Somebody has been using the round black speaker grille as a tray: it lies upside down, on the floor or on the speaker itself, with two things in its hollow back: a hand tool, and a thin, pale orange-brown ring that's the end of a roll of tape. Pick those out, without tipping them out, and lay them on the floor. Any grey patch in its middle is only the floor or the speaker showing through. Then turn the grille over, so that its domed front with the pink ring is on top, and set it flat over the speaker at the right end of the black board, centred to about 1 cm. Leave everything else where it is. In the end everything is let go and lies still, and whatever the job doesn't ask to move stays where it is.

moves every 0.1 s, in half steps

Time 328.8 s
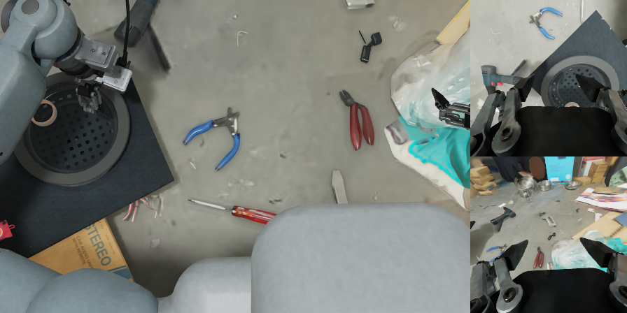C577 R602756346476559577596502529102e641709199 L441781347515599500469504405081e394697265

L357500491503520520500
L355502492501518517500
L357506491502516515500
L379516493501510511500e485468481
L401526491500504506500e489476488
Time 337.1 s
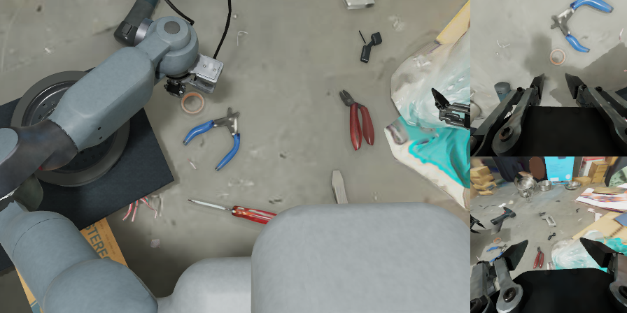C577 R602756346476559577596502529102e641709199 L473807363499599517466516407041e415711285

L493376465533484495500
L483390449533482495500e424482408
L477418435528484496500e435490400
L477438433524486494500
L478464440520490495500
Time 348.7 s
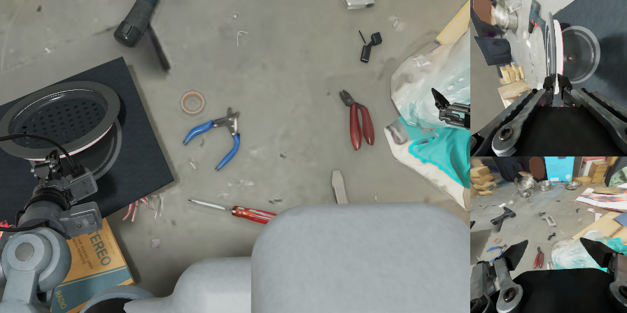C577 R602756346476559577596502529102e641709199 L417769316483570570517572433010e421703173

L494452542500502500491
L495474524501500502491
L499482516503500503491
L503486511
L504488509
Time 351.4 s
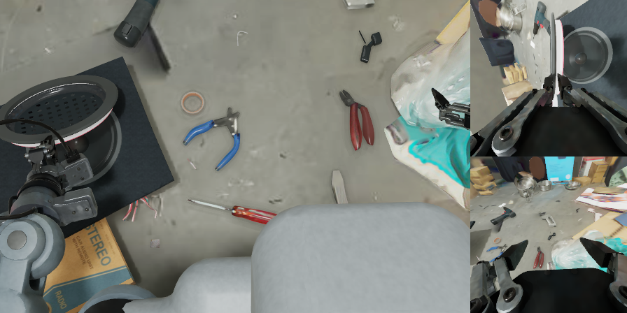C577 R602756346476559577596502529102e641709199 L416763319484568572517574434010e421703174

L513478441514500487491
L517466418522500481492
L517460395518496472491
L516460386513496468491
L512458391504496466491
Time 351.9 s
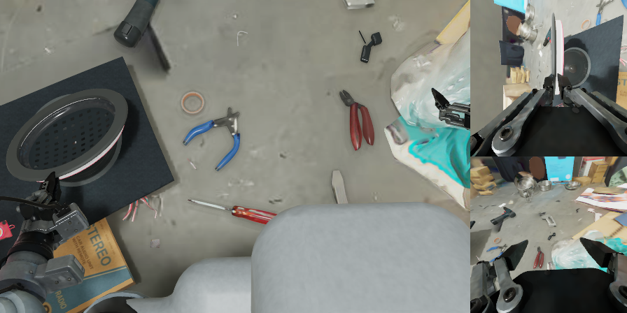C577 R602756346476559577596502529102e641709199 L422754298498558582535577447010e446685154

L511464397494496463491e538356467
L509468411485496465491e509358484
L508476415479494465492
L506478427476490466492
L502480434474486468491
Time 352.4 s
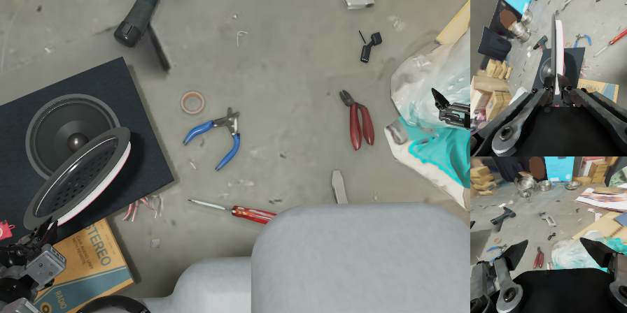C577 R602756346476559577596502529102e641709199 L426746278514566574562553442010e451657150

L503482445472484467491e514458502
L502484455470482467491e513486499
L499484475472470465491
L497488482471464463491
L497498495474458459491e475528501
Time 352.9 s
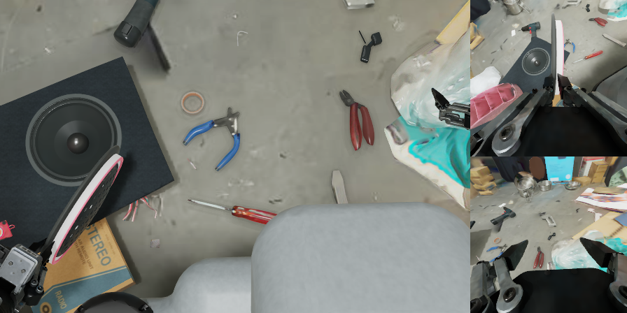C577 R602756346476559577596502529102e641709199 L426743270521577560587513453010e450651152

L492504512479454459491e476568497
L489504538490448456491
L489508547494448455491
L487518554497444453491
L486522563502442451491
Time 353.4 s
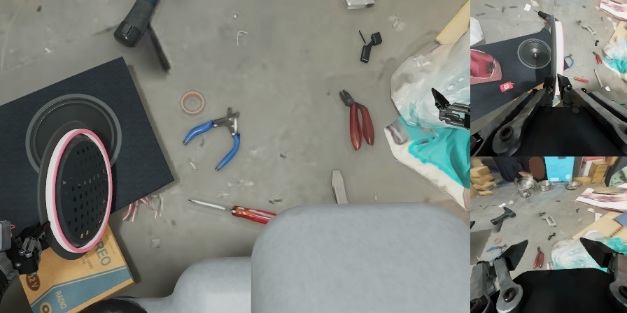C577 R602756346476559577596502529102e641709199 L422746280522575563596472500010e443669152

L488522571508442448491e475576514
L487524575511444447491e472556517
L487534569507446446492
L487534573509444446492
L488530578511442447492e487568523
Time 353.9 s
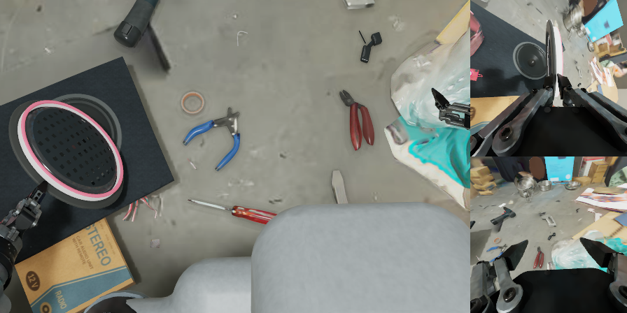C577 R602756346476559577596502529102e641709199 L417753298515560578562433540009e440690157

L488528580511442445492e471544527
L492534564504450449492
L494532559503454453492
L495520548503462461492
L495516538501468469492e495542524
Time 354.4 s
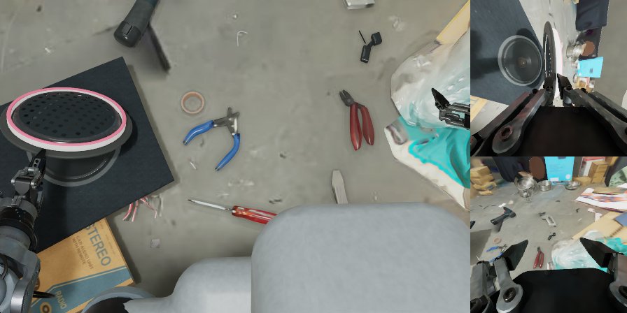C577 R602756346476559577596502529102e641709199 L414760312502555584511417554009e437703163

L497510526500478479492e493524517
L503504518501488488492
L504498509502496494492
L505496505
L503496505
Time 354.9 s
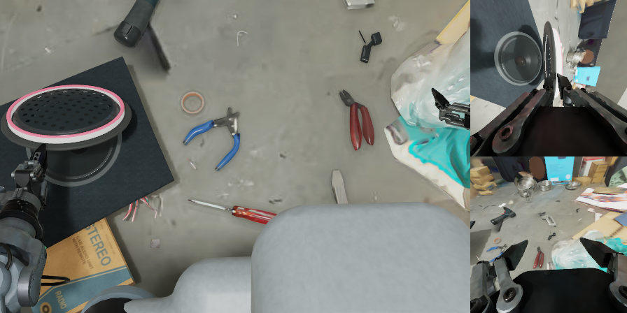C577 R602756346476559577596502529102e641709199 L414762315500556583501417556009e436706166

L501496504
L501496502
L501496502
L501496502
L501496502
L501496502
L501496502
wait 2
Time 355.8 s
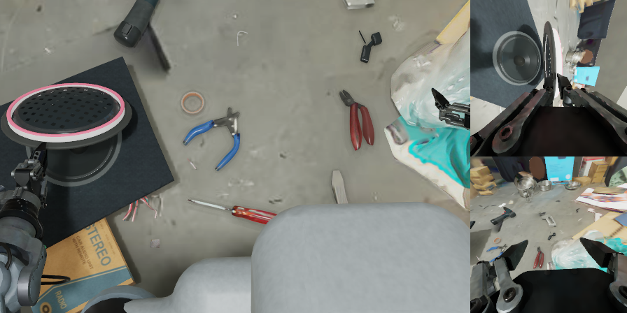C577 R602756346476559577596502529102e641709199 L414761315500555584501416555009e437707165

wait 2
L499506496502500499492
L498512493504500499492
L493530481508498500492
L491542474511498499492
L490562464513498498492
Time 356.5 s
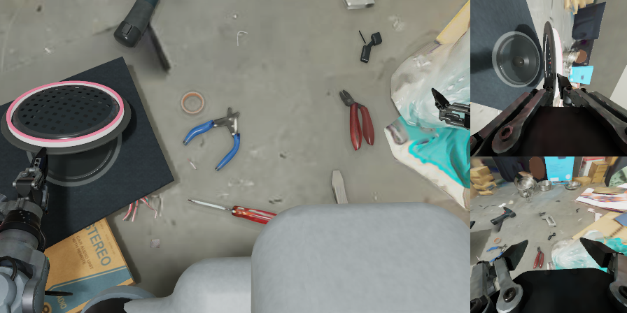C577 R602756346476559577596502529102e641709199 L413764314500548587501413548009e441707164

L486572461515500498492
L486600452507498498492
L486618448e493504504
L491624450e480506511
L496622455494500498492
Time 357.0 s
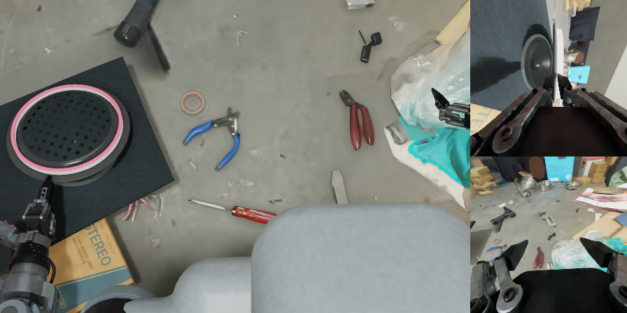C577 R602756346476559577596502529102e641709199 L410787304500540592500408540010e444710164

L499600468
L498584477494500498491
L501562484
L501554488e484508512
L503540490e483502508
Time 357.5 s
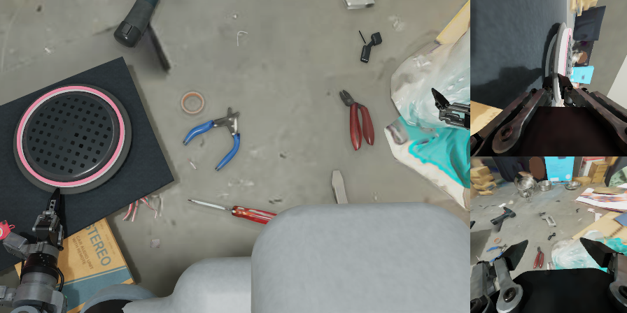C577 R602756346476559577596502529102e641709199 L410801301500541591500409541012e442714168

L503530490
L502518492496500501514
L502512492496500501512
L502506494496500499516
L502500494498500499508
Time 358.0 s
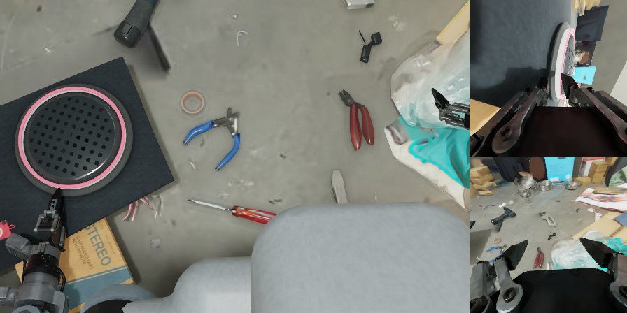C577 R602756346476559577596502529102e641709199 L410803301500542591500409542026e441714168

L502500494
L502502494
L501504496
L499504496
L499506496
L499506496
L501506496
L501506496
L501506496
L501506496
L501506496
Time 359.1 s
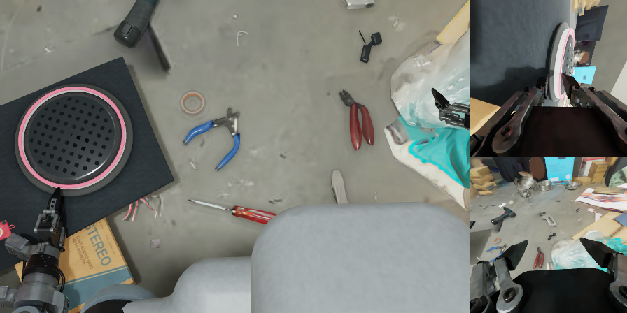C577 R602756346476559577596502529102e641709199 L410802300500542591500409542028e441714168

L501504496
L501504496
L501504496
L501504496
L501504496
L501504498
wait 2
L499502489
L499502483
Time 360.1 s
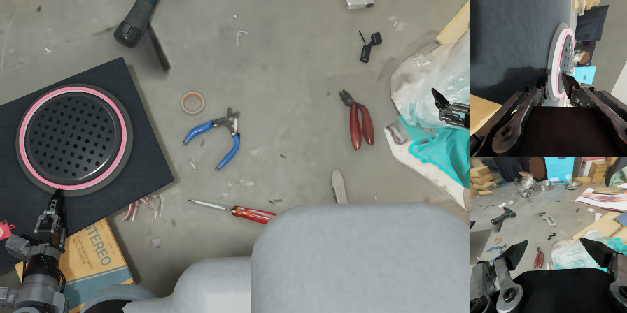C577 R602756346476559577596502529102e641709199 L411802299500542591500409542028e442713167

L500492465
L499484454
L500448450500500500540
L500416456500500500540
L500406471500500500532e494416461
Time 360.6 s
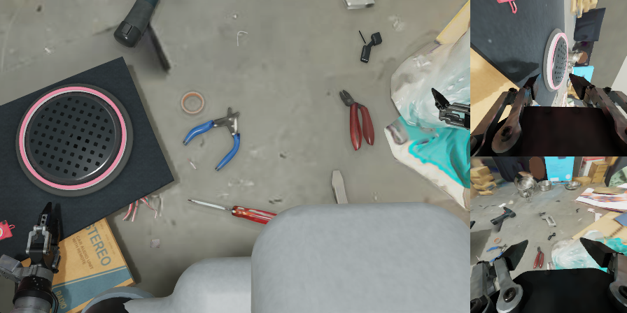C577 R602756346476559577596502529102e641709199 L410792289499542591499409542062e444702160

L501412484499502502513e490422470
L504438495
L502458499
L502480501
L500492500
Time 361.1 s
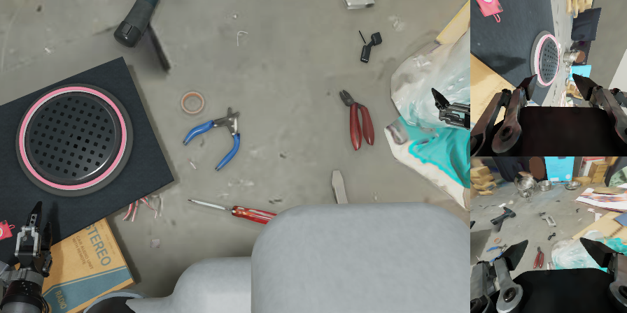C577 R602756346476559577596502529102e641709199 L410780288500543590501410543070e443692156

hold
hold
hold
hold
hold
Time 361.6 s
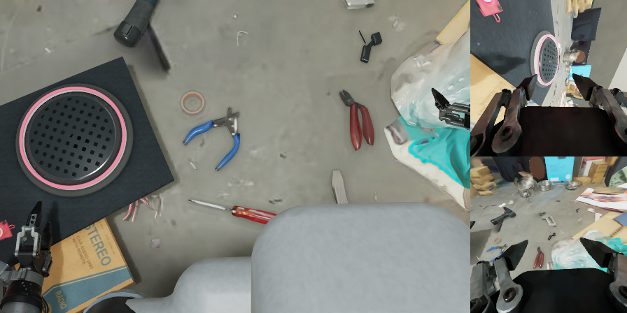C577 R602756346476559577596502529102e641709199 L410780288500543590500410543070e443692156

hold
hold
hold
hold
hold
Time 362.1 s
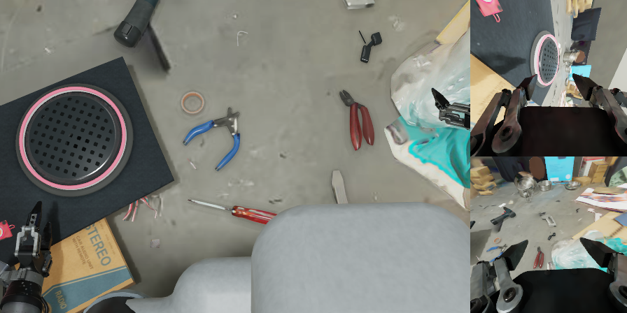C577 R602756346476559577596502529102e641709199 L410780288500543590500410543070e443692156

hold
hold
hold
hold
hold
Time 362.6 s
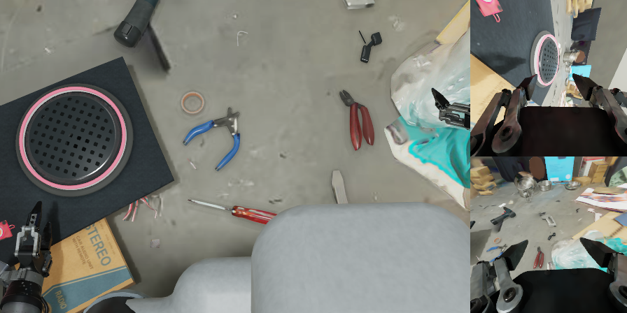C577 R602756346476559577596502529102e641709199 L410780288500543590500410543070e443692156

done
